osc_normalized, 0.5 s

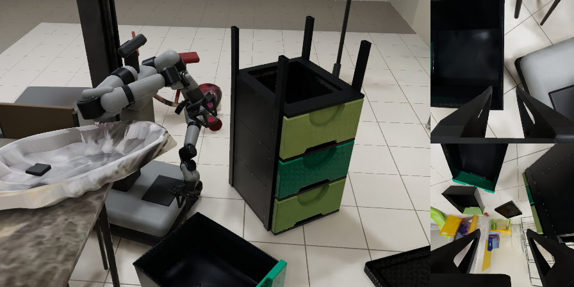R 393 -143 749, 55 -1 -83, -2 100 -2, 89. L 273 -168 276, -8 -43 -90, -94 33 -7, 45. Camera 901 -1440 1589, -29 77 -56, 94 35 0

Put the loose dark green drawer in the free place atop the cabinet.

[0.000, 0.000, 0.000, 0.000, 0.000, 0.000, -0.98, -0.058, -0.304, -0.146, -0.081, -0.007, -0.001, 0.02]
